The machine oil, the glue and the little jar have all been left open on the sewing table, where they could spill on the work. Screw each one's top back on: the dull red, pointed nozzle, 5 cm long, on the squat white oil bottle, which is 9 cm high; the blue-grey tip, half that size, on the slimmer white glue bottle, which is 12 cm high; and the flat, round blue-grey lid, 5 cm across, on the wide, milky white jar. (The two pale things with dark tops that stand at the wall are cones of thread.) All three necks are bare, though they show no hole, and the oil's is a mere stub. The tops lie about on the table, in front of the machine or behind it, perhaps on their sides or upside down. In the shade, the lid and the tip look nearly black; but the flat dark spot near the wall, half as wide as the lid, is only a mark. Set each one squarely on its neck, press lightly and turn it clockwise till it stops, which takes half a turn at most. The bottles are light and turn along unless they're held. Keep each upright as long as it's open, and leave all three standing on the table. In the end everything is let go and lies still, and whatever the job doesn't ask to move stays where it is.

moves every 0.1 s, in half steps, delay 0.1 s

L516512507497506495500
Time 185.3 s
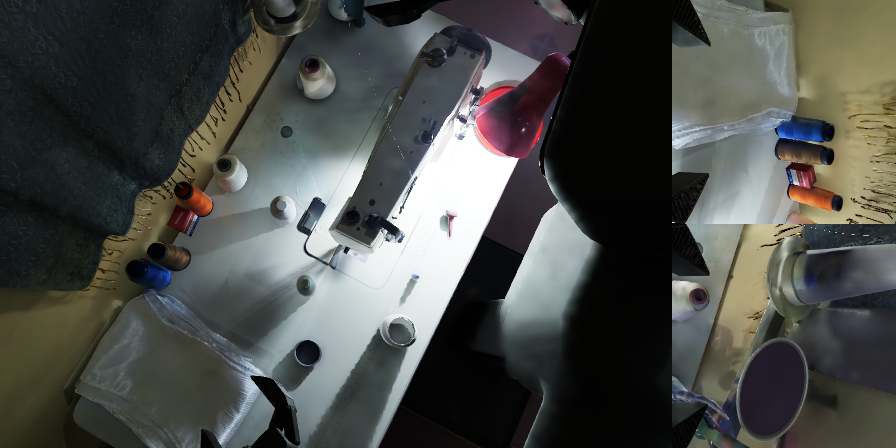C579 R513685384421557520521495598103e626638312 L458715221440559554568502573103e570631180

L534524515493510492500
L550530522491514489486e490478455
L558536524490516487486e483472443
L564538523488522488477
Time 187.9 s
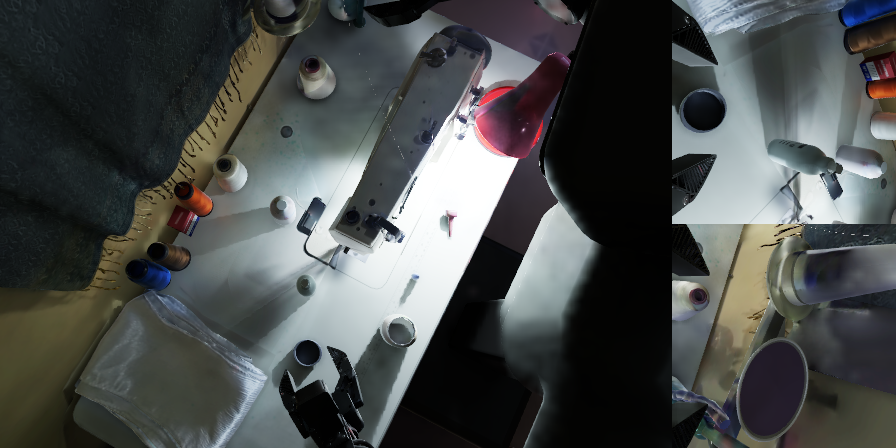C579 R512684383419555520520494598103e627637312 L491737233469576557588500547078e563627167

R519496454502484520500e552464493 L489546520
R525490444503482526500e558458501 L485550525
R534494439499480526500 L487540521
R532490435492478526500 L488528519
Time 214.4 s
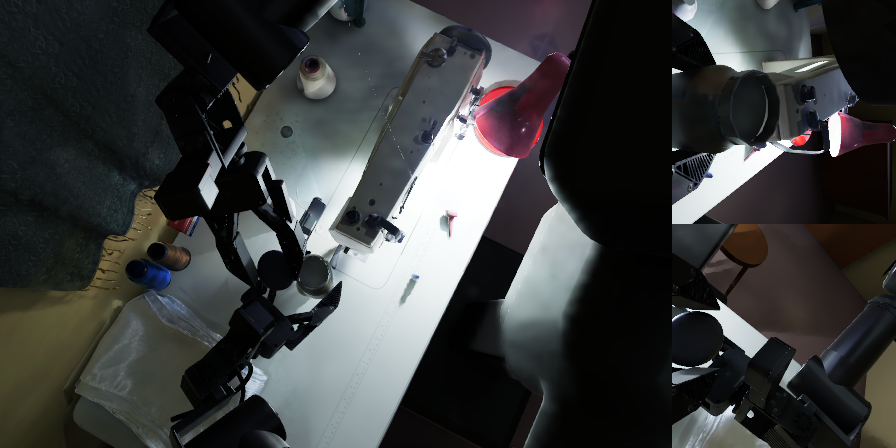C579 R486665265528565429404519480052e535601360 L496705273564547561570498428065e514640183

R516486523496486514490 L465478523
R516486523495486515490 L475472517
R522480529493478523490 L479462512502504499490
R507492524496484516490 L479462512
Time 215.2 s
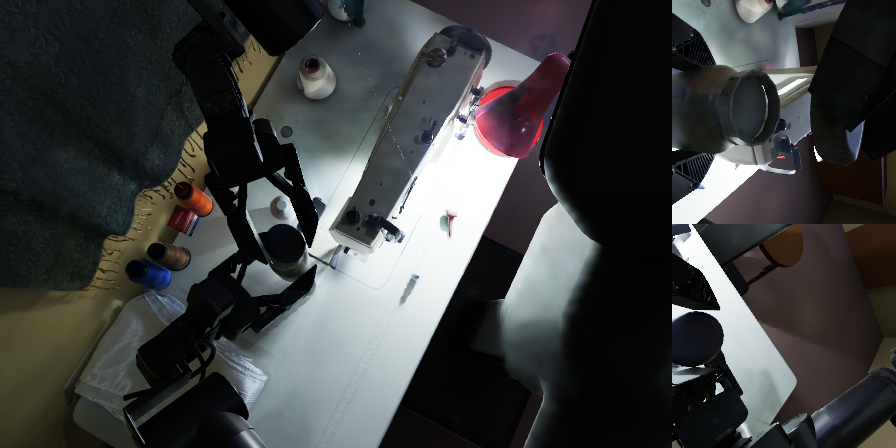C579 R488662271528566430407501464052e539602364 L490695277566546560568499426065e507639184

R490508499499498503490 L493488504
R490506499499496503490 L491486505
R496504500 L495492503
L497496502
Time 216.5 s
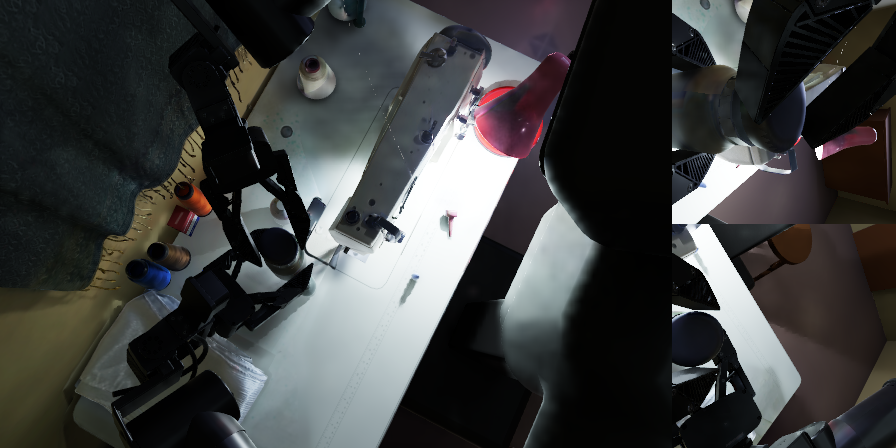C579 R485669271528567431407499462052e537605361 L490693278566548558567499426065e504637183

R502520499
R502516499 L497498502
R501518502 L499496503
R500522504 L499496503
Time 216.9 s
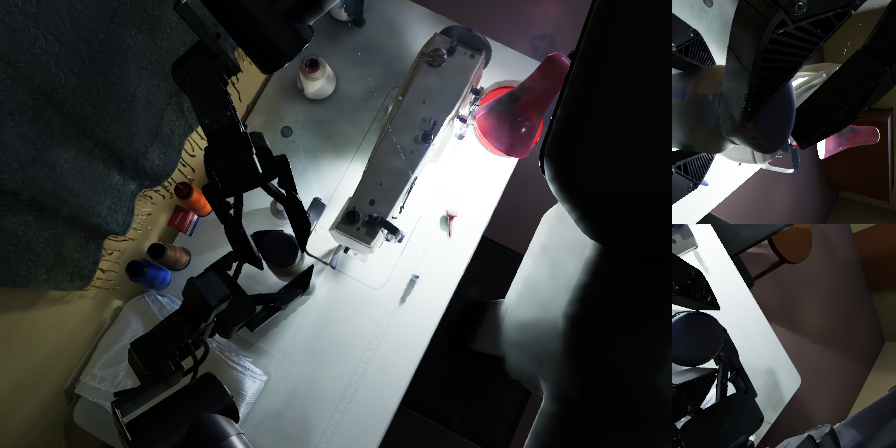C579 R486671270528566431408499462052e537607360 L489694277565549558567498426065e503636182

R500522504 L501496502
R500510500
R498508501
R499506503
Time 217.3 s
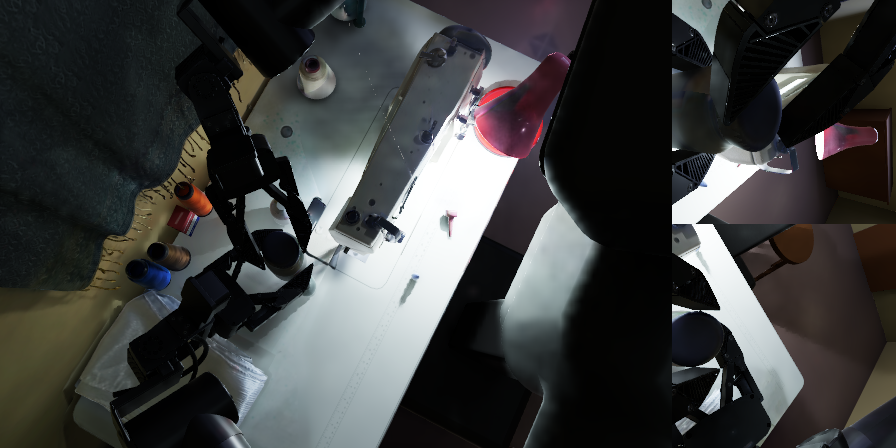C579 R486673271528566431408499462052e538607359 L489693277566548558567499426065e503636182

R499506503
R499504503
R499504503
R499504503
R499504503
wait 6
R499502503500516500490 L498498504500484500490
R499502503502532499490 L497498506500470500490
R504502502501536497490 L501498502501466497490
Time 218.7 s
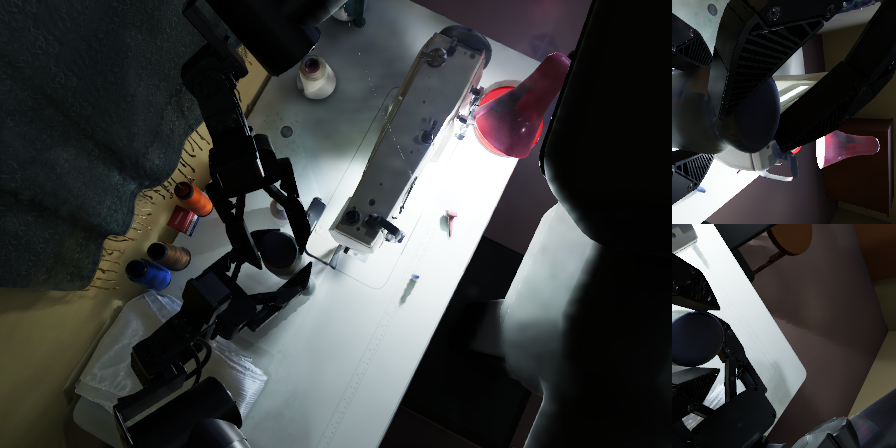C579 R485673271519567428404499473052e541607362 L488693278559549565575499433065e506635178

R505502501499534498490 L503498501501466497490
R504502502499534498506 L502500499500464500490
R503502501501536497500 L502498499500464500490
R504502500501534497500 L503500498499466498490
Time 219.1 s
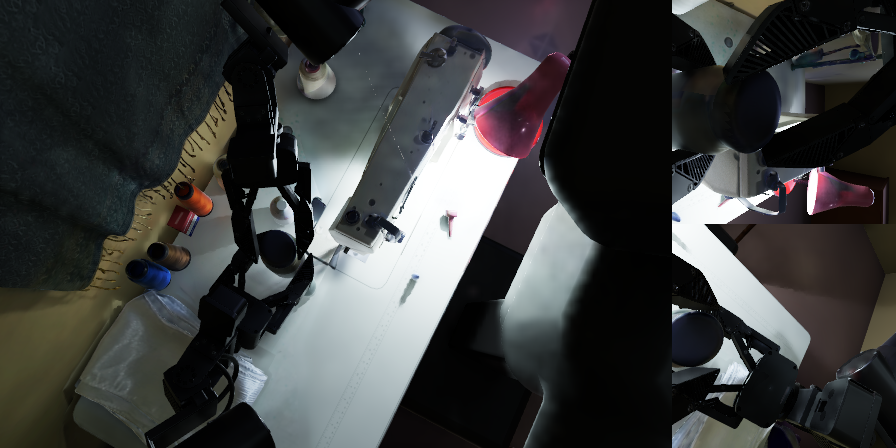C579 R484673270498567426400499502053e550608369 L487693279537548579591499458064e517633169

R504502502499534498500e547520517 L504500500499466498490
R504502502499534498500e546524512 L503500501500466500490
R504502502499536498500 L502500499502466499490
R504502502499536498500 L503500498501466497490
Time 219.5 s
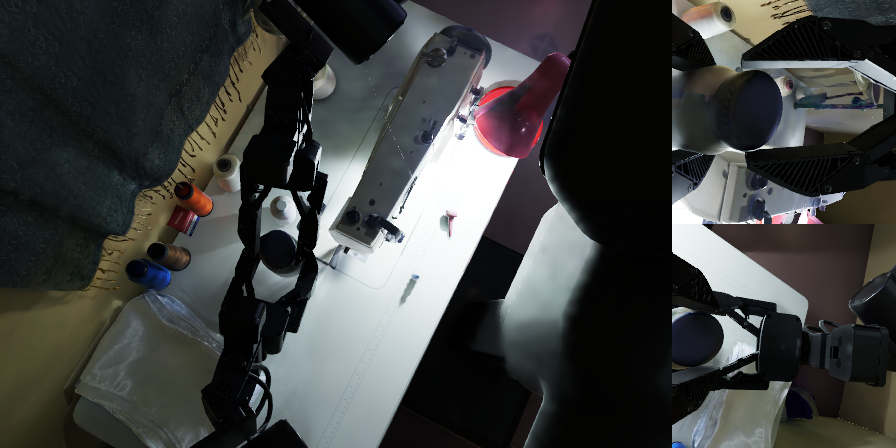C579 R483673270481566428403499524053e557611371 L485693280519548586598499479064e527631164

R504502502501536497500 L502500499499464498490
R502502503501534497500 L502500499499464498490
R502502503499534498500 L502500499500464500490
R501502506499522498520 L501502497500478500490e552500506
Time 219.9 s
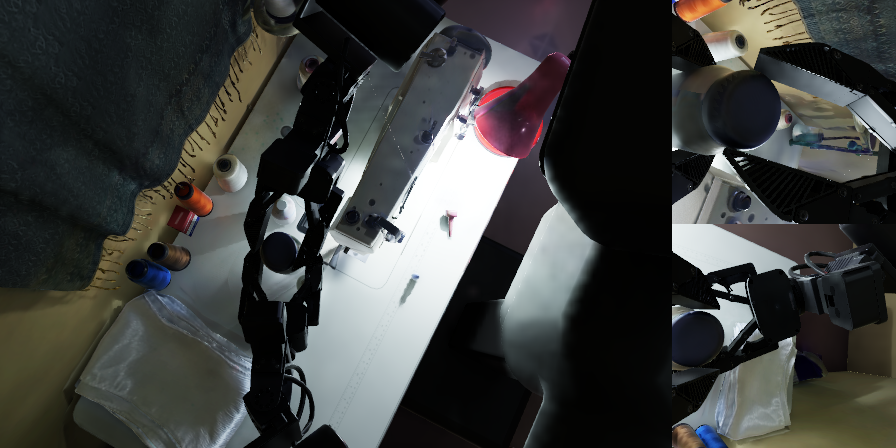C579 R483673270464566434412500548055e563614372 L484693280496548588600499505064e537630162

R503500505500506500520 L504504495499494498490
R498494504500500500515 L500504496
R501490497499500498506 L497508495
R511486515 L497508495
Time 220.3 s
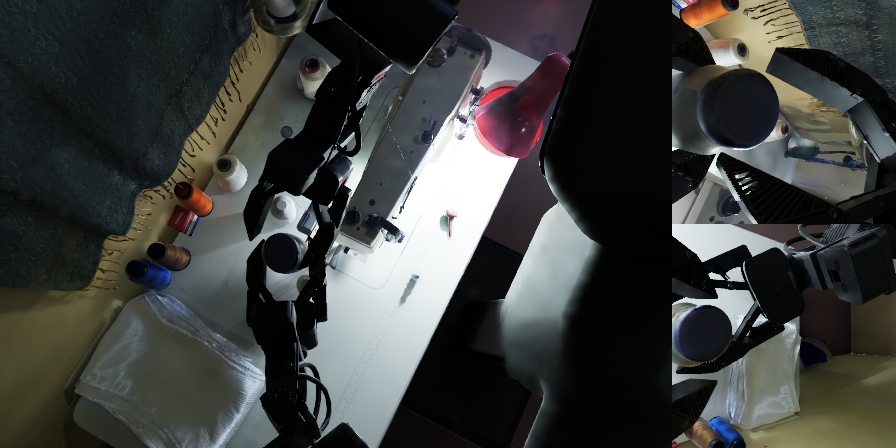C579 R484674272462568437414500551073e566615373 L485692281494547588600498507064e542630163

R521482532 L499508494
R515488526e531494514 L500506496
R512486521e529496511 L501504497
R518484519
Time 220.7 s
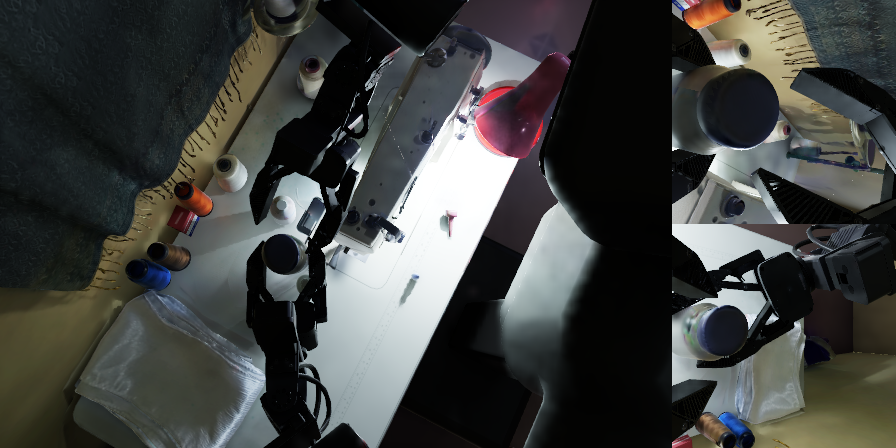C579 R487672278462568437414500551073e571613375 L485693280494548588600498507064e542630163

R517484525
R510488513
R505484504
R505480501
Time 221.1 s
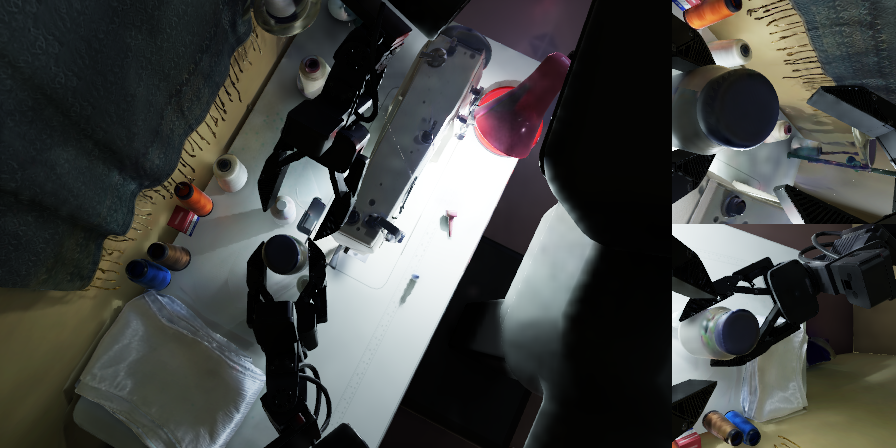C579 R488671281462568437414500551073e574612377 L485693280494548587600498507064e542630163

R505478504
R505480504
R505480504
R505482504
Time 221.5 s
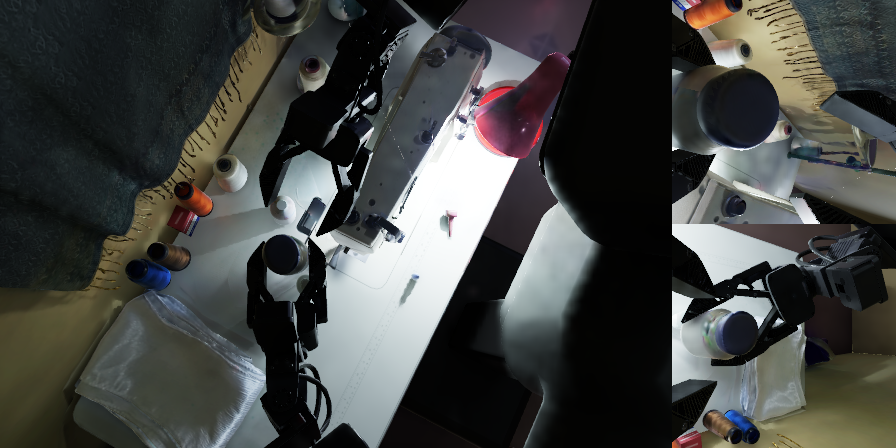C579 R489668283462568437414500551073e575610378 L485693280494548587600498507064e542630163

R505482504
R503488501
R501492497
R502494496
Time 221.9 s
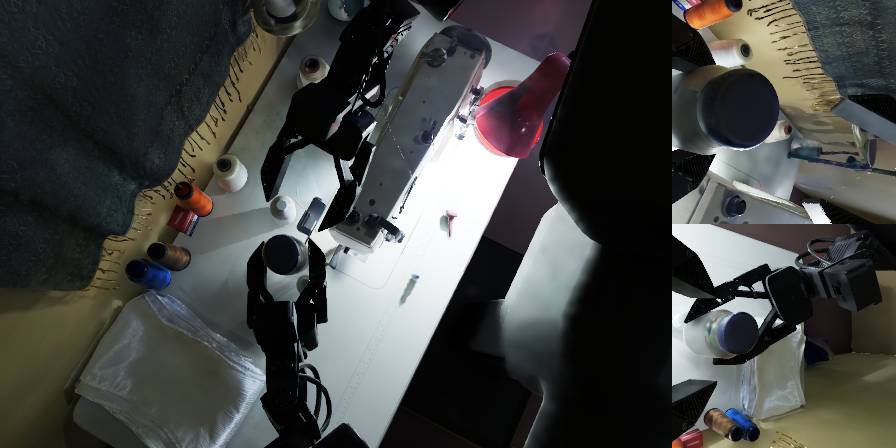C579 R490667283462568437414500551073e576609379 L485693280494548587600498507064e542630163

R502494496
R502494496
R501494497
R499496498
hold
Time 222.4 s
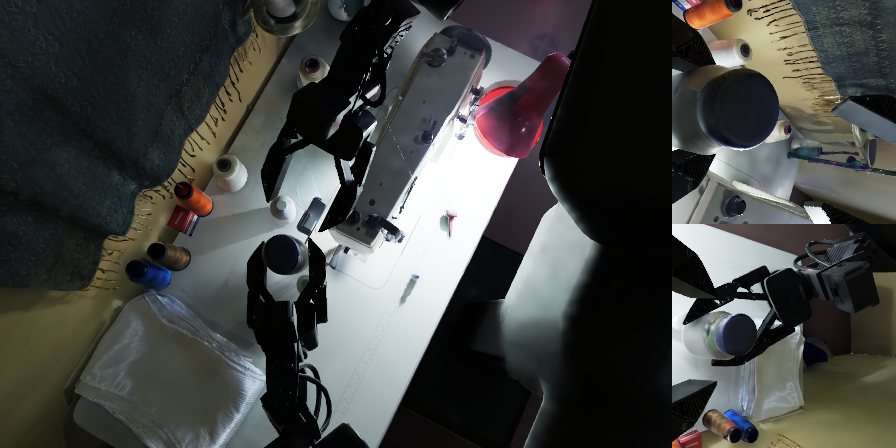C579 R490666283462567436414500551073e575609379 L485693280494548587600498507064e542630163

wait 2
R514508487505494497500 L509514492495500499490
R527516475512490493500 L521526485489502497490
R545524462518482492500 L534534478489502497490
R554528462521478492500 L540536477492502498490
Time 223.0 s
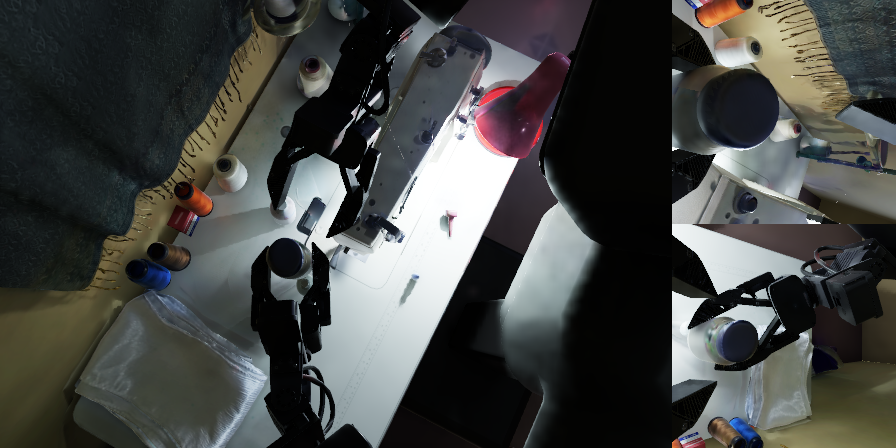C579 R495669279469574440411500546073e571610377 L488697277495553585600498508064e543629162

R541522471515482494500 L534532483494502497490
R545520478510480497500 L535534480494502497490
R558528485510476497500 L539538475495502499490
R563528484509478492500 L540540474494502497490
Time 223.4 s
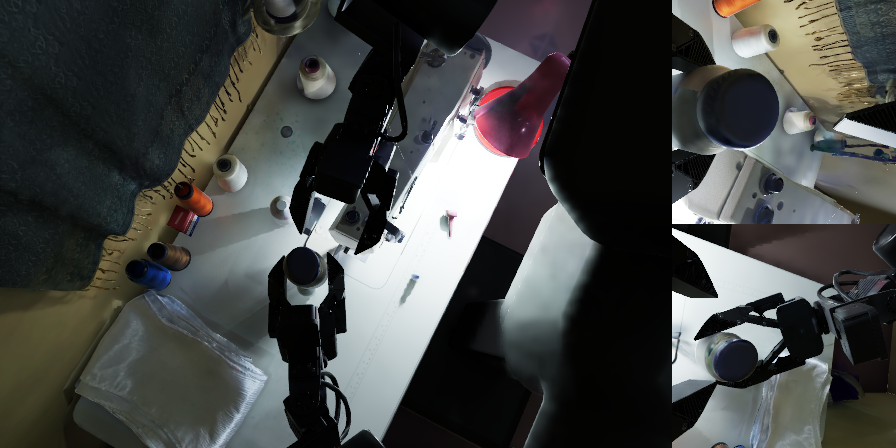C579 R505674275481580443405500532073e565610376 L494703274496556583600498507064e545627161

R558520492505482493482 L547544473
R557516499499484494482e524498509 L550544471
R541514504499490494486e526500508 L541538476
R551512505494496490485 L539534480
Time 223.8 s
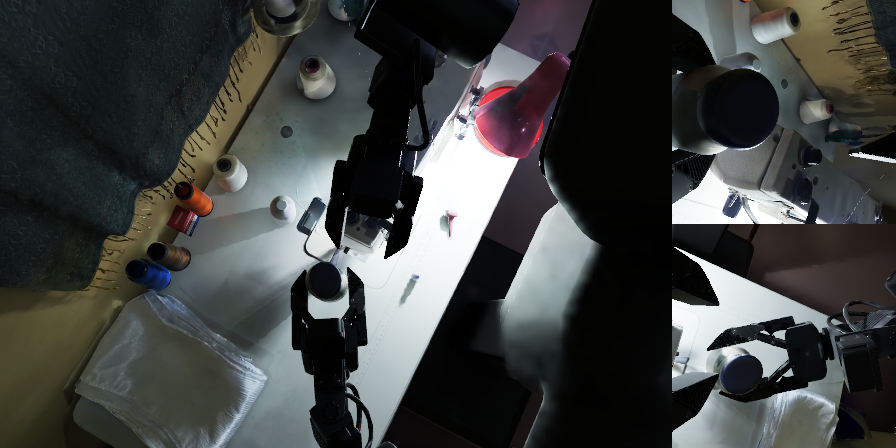C579 R515677274491581442402504521057e568608377 L502710269497558582600497506064e548626159

R566506506489498485489 L541534479502502499490
R568510509491498484492 L543538475
R567508507492506479500 L544540472
R573506506491512473500 L549542474
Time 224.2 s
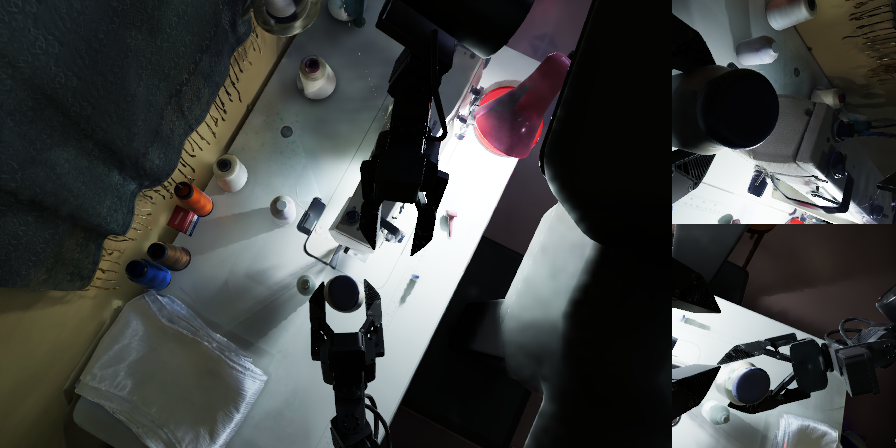C579 R528678275500577437404517521047e575608379 L508716265497556583600498505064e551625159

R551504505495510480500 L542536478
R544512500500512479500 L542536478
R553520495504514475500 L547540473
R542516496502510480500 L541534476
